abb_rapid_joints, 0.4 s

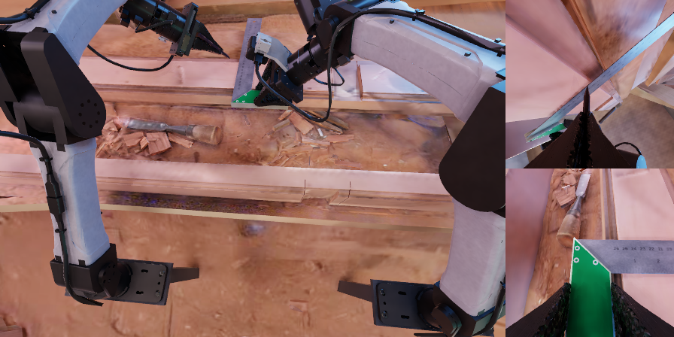R joints 30 129 110 -50 -42 -48, 390 40 122, -8 72 -69, 99 -2 -13, 40. L joints -4 139 131 -70 49 -65, 496 145 140, 7 -76 -65, 80 -35 49, 6. Camera 46 12 569, 36 7 -93, 8 -100 -4
T_ROB_R: MoveAbsJ [29.5,128.5,110.4,-49.6,-41.5,-47.9], vmax, fine, tool0;
T_ROB_R: g_MoveTo 40.4;
T_ROB_L: MoveAbsJ [-4.4,139.0,130.6,-69.6,48.8,-65.3], vmax, fine, tool0;
T_ROB_L: g_MoveTo 5.9;

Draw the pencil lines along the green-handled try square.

T_ROB_R: MoveAbsJ [28.7,129.3,109.8,-47.3,-36.1,-47.1], vmax, fine, tool0;
T_ROB_R: g_MoveTo 0.0;
T_ROB_L: MoveAbsJ [-4.1,137.5,129.8,-68.7,48.4,-65.5], vmax, fine, tool0;
T_ROB_L: g_MoveTo 0.0;
